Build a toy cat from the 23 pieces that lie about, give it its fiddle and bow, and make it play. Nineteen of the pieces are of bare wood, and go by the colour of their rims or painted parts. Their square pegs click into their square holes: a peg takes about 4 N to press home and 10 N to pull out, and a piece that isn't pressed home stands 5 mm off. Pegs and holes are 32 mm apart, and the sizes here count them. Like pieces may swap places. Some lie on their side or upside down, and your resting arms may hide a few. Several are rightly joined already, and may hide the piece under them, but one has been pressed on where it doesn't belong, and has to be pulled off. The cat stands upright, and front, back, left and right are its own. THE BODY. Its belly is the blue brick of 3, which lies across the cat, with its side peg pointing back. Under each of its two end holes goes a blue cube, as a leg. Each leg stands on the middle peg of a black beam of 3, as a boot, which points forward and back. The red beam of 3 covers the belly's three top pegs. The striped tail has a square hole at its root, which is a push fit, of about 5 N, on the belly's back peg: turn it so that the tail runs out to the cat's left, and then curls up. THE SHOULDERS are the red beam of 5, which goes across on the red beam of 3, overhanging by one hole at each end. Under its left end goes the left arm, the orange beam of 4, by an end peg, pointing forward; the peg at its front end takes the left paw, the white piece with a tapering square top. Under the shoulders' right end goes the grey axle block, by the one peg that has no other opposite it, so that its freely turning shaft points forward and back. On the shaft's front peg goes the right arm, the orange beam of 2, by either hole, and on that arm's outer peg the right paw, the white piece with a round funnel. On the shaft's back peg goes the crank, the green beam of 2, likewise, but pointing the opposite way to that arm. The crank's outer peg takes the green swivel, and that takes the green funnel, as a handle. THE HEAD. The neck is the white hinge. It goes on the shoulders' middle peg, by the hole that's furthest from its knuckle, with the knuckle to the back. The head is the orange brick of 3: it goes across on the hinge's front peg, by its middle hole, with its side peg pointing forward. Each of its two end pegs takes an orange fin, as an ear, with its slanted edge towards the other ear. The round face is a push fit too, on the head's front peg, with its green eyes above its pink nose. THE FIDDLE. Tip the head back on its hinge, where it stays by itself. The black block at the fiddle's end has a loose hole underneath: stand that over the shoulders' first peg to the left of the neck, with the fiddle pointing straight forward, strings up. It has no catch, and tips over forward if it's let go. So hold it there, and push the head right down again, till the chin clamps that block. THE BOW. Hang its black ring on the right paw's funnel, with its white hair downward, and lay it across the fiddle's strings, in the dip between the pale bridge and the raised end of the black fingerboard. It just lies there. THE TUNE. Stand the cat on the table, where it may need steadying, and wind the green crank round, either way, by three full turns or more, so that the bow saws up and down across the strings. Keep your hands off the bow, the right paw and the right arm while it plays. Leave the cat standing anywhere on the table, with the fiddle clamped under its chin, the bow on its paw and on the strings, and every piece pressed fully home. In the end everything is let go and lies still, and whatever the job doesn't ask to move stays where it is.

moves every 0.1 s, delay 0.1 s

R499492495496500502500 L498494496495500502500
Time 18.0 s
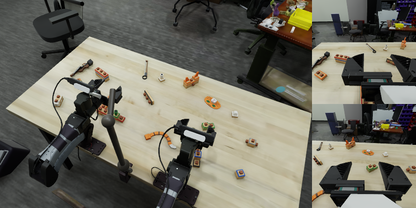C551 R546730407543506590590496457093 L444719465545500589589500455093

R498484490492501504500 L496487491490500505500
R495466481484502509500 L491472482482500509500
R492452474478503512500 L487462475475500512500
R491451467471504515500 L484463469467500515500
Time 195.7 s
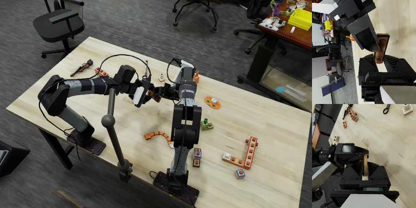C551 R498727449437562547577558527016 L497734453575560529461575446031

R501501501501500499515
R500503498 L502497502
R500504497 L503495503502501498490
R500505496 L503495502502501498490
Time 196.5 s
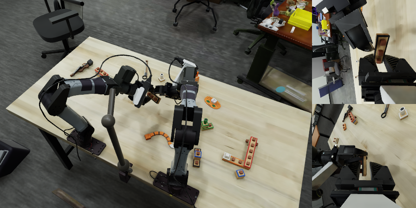C551 R502725449439561550578556526031 L496735453573562528459572444031

R538472458487513498500 L504497502499500502490
R543475447487516493500 L504500502496499506490
R545483438486519487500 L503507505491496514490
R548491437485521482500 L500513505487494521490
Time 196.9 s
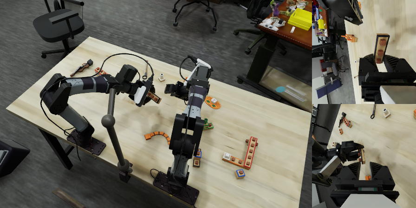C551 R515714440450565557583555510031 L497736453570566526457569442031

R546499440485520481500 L496523504483493530490
R545504444484520482500 L490531502481492537490
R539506450485518485500 L484536499481492541490
R534506454486516487500 L479538496481492542490
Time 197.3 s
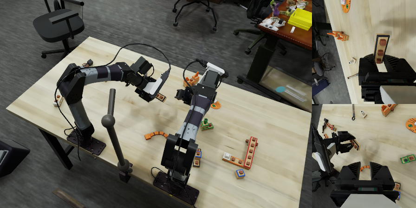C551 R529708424476575561591539488031 L502740457549585518445546430031

R527505461489513490500 L475536494483493540490
R522504466490511492500 L473534494485494537490
R513505477491507495500 L473533493489496528490
R505507485492503498500 L476532492492497521490
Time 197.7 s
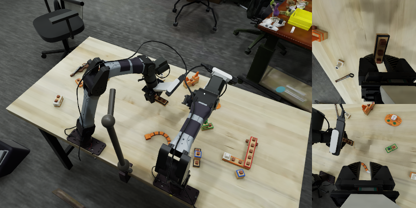C551 R538707414495580559592527472031 L501752459513599504439511421031

R501508490493501499500 L480526492495498514490
R500506492494500500500 L487520495497499508490
R500506493494500500500 L493515498499500504490
R499506493495500501500 L494514498499501503490
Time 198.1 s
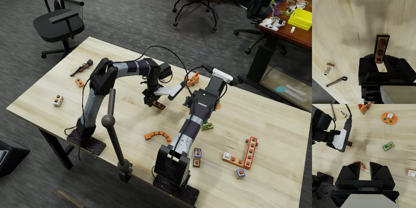C551 R538707413496581558592526471031 L498758457503600501440503420031

R499505494495500501500 L493514497499501503490
R499505494495500501500 L492512497499501504490
R499505494495500501500 L492511497499501504490
R499505494495500501500 L492509497499501504490
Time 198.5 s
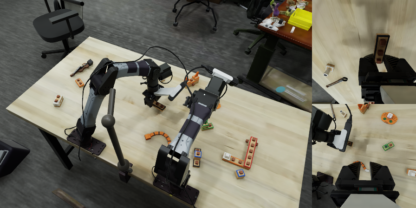C551 R538708413496581558592525470031 L498759458504600502440504420031

R499505494495500501500 L492509496498501504490
R499504495495500500500 L492509496498501504490
R500503497497500500500 L492509496498501504490
R500503499 L492509496498501504490
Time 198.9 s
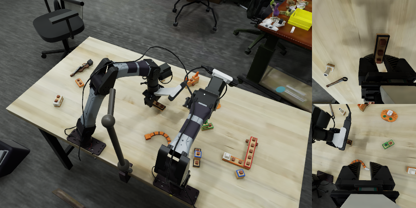C551 R538708412496583556592525469031 L498759458504600502440504420031

R500502500 L492508496498501503490
R500502500 L492507496499501503490
R500502500 L493506496499501503490
R500502500 L494505497
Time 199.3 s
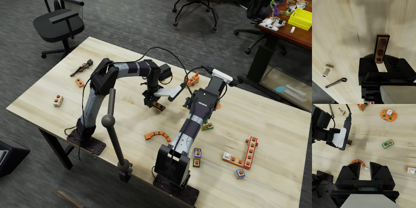C551 R538708412496583555592525469031 L497761457503600501440502420031

R500502500 L495504498
R500502500 L495504498
L495504498
L495504498
L495504498
L495504497
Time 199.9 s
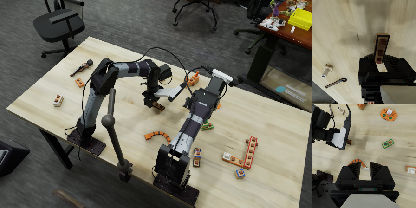C551 R538709411496584555592525469031 L497761457502600501440502420031

L496503498
L498502499
hold
hold
